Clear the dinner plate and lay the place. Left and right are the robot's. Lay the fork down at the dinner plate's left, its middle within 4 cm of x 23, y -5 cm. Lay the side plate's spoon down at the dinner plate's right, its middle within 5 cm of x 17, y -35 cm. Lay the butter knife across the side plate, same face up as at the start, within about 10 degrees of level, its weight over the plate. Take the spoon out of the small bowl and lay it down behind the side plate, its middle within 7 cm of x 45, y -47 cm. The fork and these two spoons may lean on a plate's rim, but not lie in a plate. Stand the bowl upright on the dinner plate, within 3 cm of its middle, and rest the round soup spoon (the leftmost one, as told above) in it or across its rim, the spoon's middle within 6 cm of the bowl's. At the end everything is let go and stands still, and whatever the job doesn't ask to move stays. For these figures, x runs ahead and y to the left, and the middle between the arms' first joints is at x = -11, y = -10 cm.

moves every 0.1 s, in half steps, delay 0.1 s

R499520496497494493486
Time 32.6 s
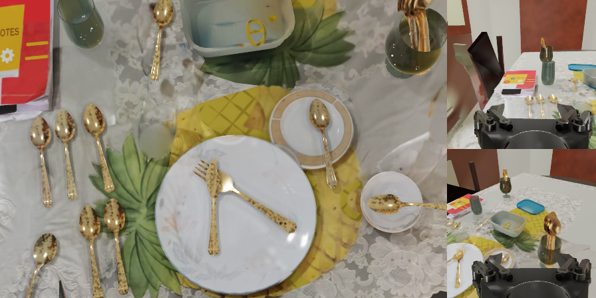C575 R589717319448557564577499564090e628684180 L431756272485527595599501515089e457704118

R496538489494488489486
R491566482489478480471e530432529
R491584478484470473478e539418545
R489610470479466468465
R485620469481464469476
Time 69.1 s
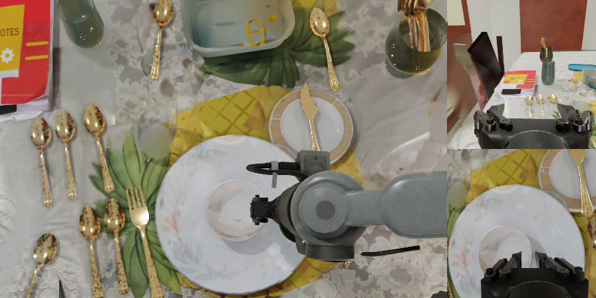C575 R514788303478596516597522503025e619684289 L431757272485528595599501515088e455705118

R526458492499500504500 L489530506475510502474e438516510
R549454486498500510500 L485538508467514503480e422524518
R585450475495502517500 L484542510461516504467
R606444471495504521500 L482542511459516503477
R622442475497508518500 L484538512459516503471
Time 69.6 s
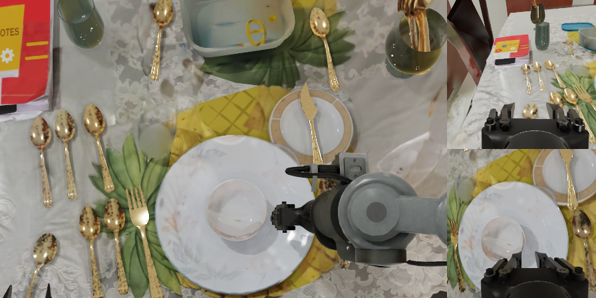C575 R523777297467594512595532505025e632676273 L428769272494556583600505503050e437709124

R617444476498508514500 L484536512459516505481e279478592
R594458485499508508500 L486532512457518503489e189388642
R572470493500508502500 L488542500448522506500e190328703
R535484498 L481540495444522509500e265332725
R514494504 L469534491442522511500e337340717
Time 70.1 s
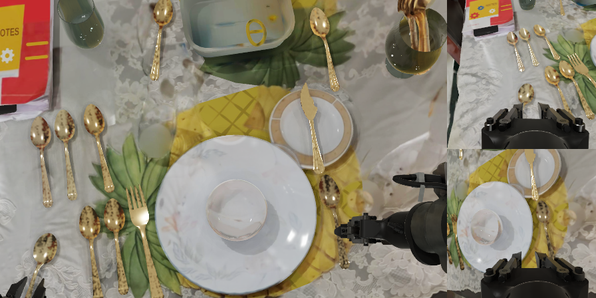C575 R544767292459591511591541501025e645661235 L429778275506580559599502487026e391700150

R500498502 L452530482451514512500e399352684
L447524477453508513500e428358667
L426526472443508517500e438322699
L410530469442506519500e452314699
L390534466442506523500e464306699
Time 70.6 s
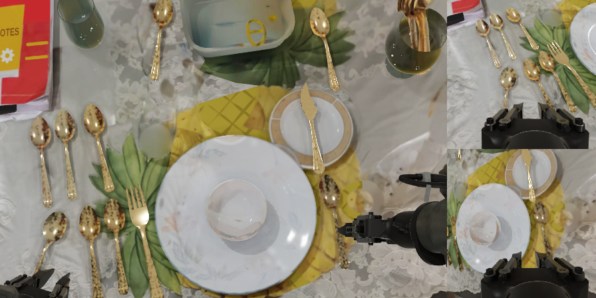C575 R545767292460591511591541501025e645660233 L438781277516589543596496473026e373686180

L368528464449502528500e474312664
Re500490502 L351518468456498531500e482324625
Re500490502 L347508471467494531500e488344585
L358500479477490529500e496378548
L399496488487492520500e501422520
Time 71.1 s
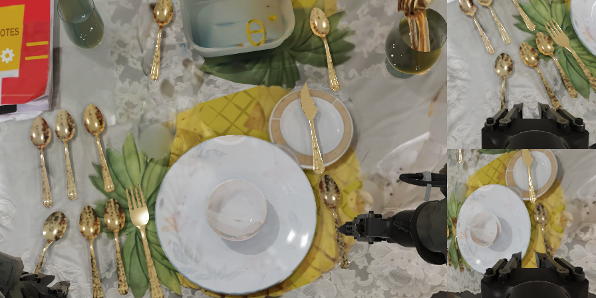C575 R545766292459591511591541501025e645659234 L432786273512596523595495470026e369672200

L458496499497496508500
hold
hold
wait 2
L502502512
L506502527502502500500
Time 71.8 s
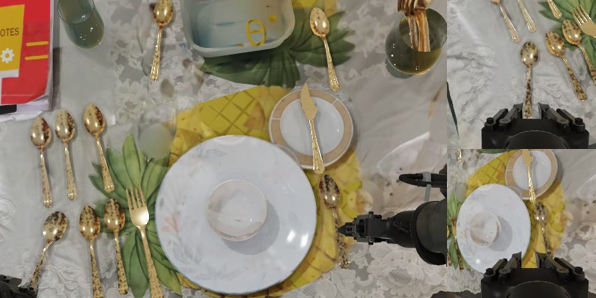C575 R545766292459591511591541501025e645659234 L423785273506598520596500472026e369664202

L508506548
L511514555502502500500e515474583
L507522542e516472579
L496528522
L499532506
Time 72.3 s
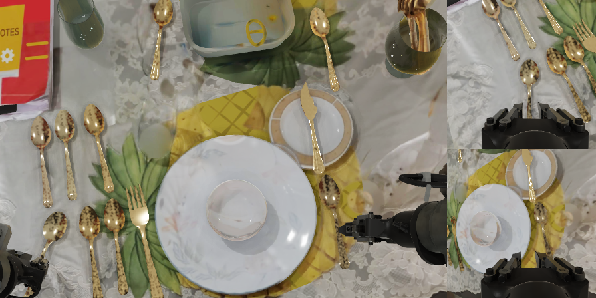C575 R545766292459591511591541501025e645659234 L426788283506598521596500471026e371660218

L501532504e512490540
L502526502e514482541
L496520501
L498512502500502500473
L500506502500502500473e511484522
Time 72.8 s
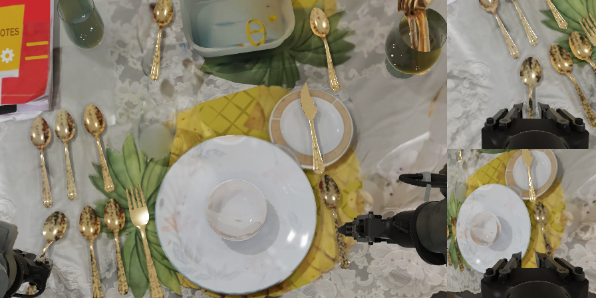C575 R545766292459591511591541501025e645659234 L426795283506598521596500471021e374659225

L500502502500500500484e509482520
L500502500500500500492
L500502500500500500492
L500502500500500500492
hold
L500486500
L500468500
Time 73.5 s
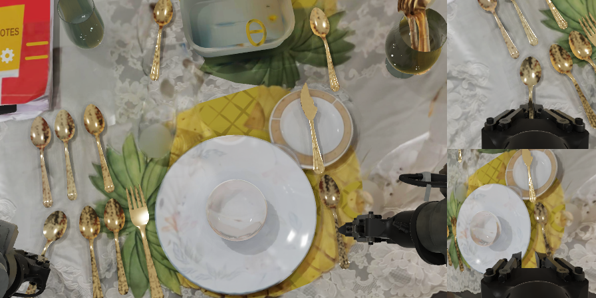C575 R545766292459591511591541501025e645659234 L426795283506598521596500471008e375656228

L531452507
L561446514e521460534
L604452523e539466573
L623462530
L640476527502504498492
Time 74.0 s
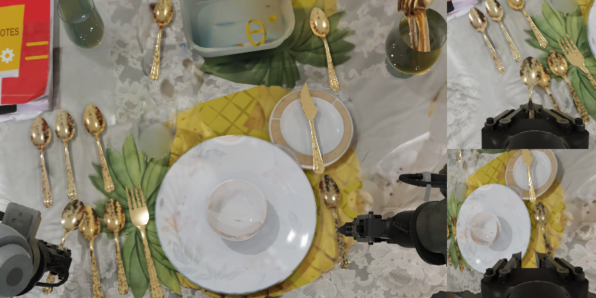C575 R545766292459591511591541501025e645659234 L439784287506598521596500472008e380651236

L641486529504504499492
L642492527
L641492531503502496492e569544588
L636490536e571552576
L639490533505500497492
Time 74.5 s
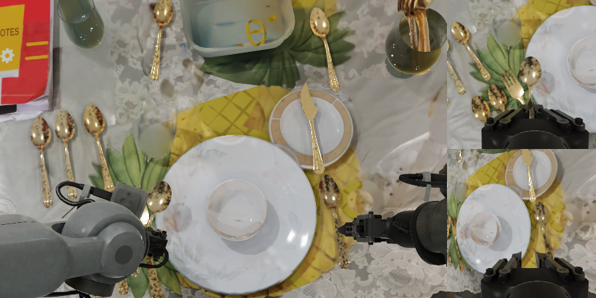C575 R545766292459591511591541501025e645659234 L470781293506597522596501471008e395655259

L634486534507502497492
L627486531e577558553
L595492526e551566533
L572500516
L535502510
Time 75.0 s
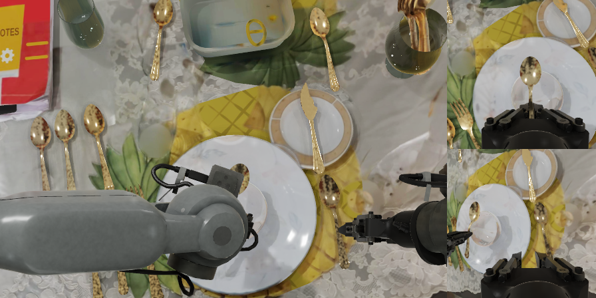C575 R545766292459591511591541501025e645659234 L502779301508597525595500470008e414668274

L513498506e504518503
Le496514497
hold
hold
hold
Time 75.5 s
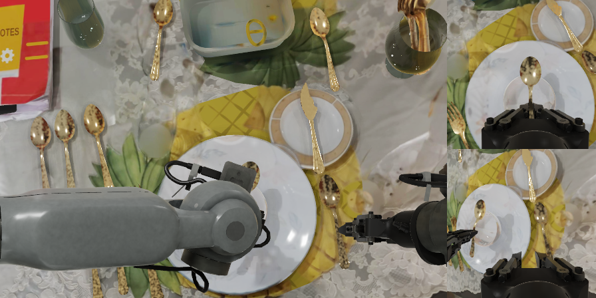C575 R545766292459591511591541501025e645659234 L505779301508597524596500470008e416672275

L500508502
L497518504
L496522501e491538492
L496520501e489544490
L500514498
L500508500
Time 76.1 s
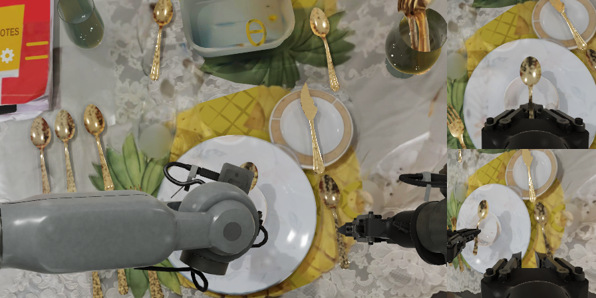C575 R545766292459591511591541501025e645659234 L504783302508597525595500470008e415677274

L500504502500498500514
L500504500500498500513e493528493
L500502500500500500511e493526493
L503502496
hold
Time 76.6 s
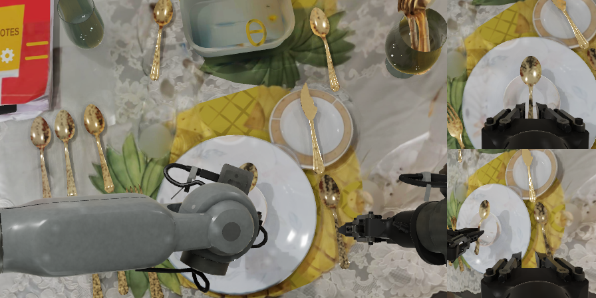C575 R545766292459591511591541501025e645659234 L504784302508597525596500471020e414681273

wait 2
L500484500
L500468500
L473452492
L444448483e439476466
L408446477e409468439
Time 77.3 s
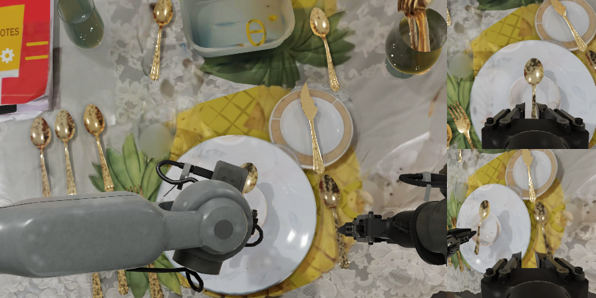C575 R545766292459591511591541501025e645659234 L502779302508597525596500471020e412678272

L393446471502500500500
L381444471
L383444469
L387446474
L391450474
